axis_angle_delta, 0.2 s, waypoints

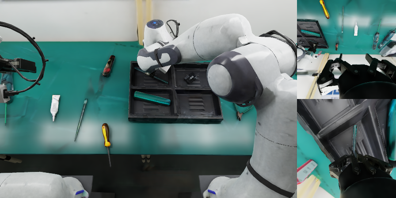R 595 -36 23, 0 0 -100, -87 50 0, 10. L 349 392 389, 47 1 -88, -1 100 0, 88. Camera 2 -6 847, 47 -1 -88, 0 -100 1

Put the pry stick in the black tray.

right position: 0.0 0.0 0.2; rotation: -0.09 0.00 1.00 0.2; gripper: 2.3
left position: 0.5 -0.5 -0.5; gripper: 5.4
